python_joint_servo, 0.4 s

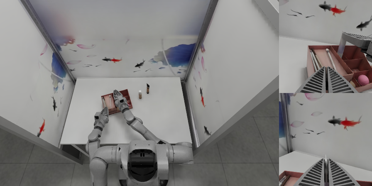R joints -61 6 -48 -97 6 -25 -23, 607 245 170, 88 45 -15, 45 -89 0, 6. L joints 112 3 -27 -149 -25 43 -12, 462 319 119, 92 -8 -37, -3 -99 15, 1. Camera -183 -6 1360, 54 2 -84, 0 -100 -3
right.servo_j([-1.063, 0.109, -0.836, -1.688, 0.101, -0.439, -0.399])
right.gripper.move(0.006)
left.servo_j([1.947, 0.061, -0.463, -2.598, -0.435, 0.759, -0.209])
left.gripper.move(0.001)

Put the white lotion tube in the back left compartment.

right.servo_j([-1.066, 0.101, -0.840, -1.617, 0.103, -0.359, -0.389])
right.gripper.move(0.000)
left.gripper.move(0.002)
